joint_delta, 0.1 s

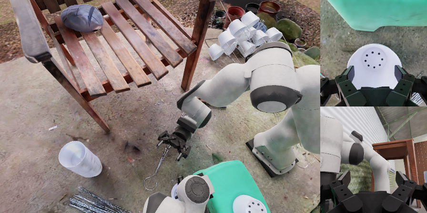R joints 54 38 -7 -134 117 60 146, 162 47 242, -41 77 50, 88 47 0, 85. L joints 2 -46 -98 -144 -66 129 6, -2 49 101, 0 0 -100, -99 12 0, 75. Camera 18 156 969, 42 -22 -88, -45 -89 0

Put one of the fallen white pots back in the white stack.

R500500500500500500500501 L495499501497499503499504
